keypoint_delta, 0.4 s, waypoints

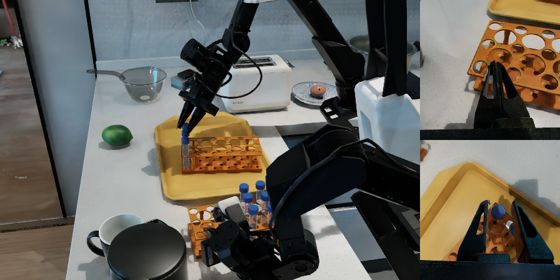R -62 513 926, -48 75 -44, -68 -1 73, 25. L 1 591 628, -46 30 84, 88 4 47, 0. Camera 658, 0 51 86, 100 0 0

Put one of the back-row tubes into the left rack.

R500534503496499500503500494 L506511499502506498502508498
